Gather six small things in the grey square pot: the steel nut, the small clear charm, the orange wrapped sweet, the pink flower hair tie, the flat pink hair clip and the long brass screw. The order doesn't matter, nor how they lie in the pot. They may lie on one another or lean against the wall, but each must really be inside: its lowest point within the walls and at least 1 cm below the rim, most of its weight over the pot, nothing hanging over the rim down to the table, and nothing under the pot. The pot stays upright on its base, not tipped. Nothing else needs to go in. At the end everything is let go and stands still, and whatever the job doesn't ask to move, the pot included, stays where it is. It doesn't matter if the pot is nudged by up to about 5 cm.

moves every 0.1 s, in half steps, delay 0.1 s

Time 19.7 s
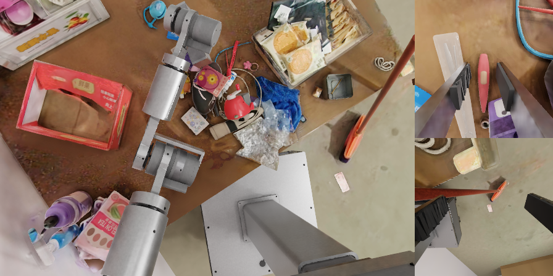C585 R699723302500600497598500518096e716705252 L516740329528595511537500407013e480678242

L500500500500500500488
L500500500500500500488
L500500500500500500488
L500488500
L500476500
L500472502
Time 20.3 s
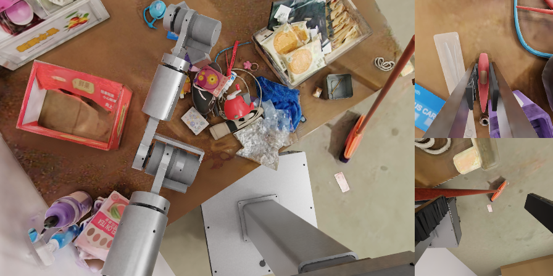C585 R699723302500600497598500518096e716705252 L516738329528595511537500407013e480678242

L502472502
L502472500
L500474500
L500474500
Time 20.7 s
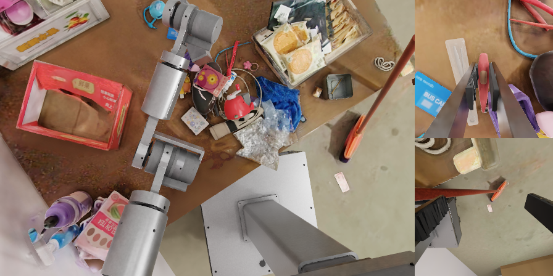C585 R699723302500600497598500518096e716705252 L516732329528595511537500407013e480677243

L500472500
L502482502
L502494502
hold
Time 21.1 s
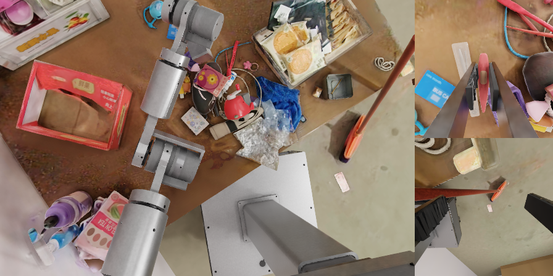C585 R699723302500600497598500518096e716705252 L516728329528595511537500407013e480676244

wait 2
L504498501e500500500
L511492506502498500490e502498500
L522482516506494501490e506494503
L535472522508494501490e509490506
